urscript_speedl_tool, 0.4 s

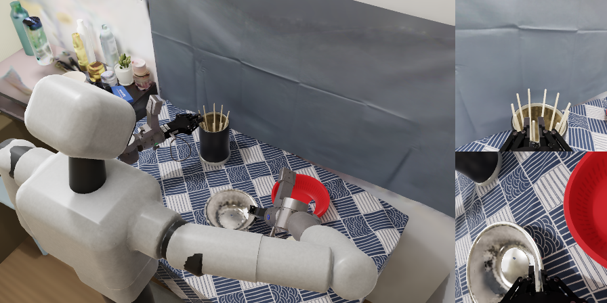R 85 1104 763, -32 76 56, 87 48 -15, 8. L -95 961 1050, 85 0 52, 52 -5 -85, 12. Camera 1154, 0 73 68, 100 0 0

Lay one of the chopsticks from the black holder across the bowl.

speedl(in_tool([0.000, -0.001, 0.001, 0.00, -0.01, 0.01]), a=5) # right
rq_move(158) # right
speedl(in_tool([0.001, 0.000, 0.000, 0.00, 0.01, 0.01]), a=5) # left
rq_move(255) # left
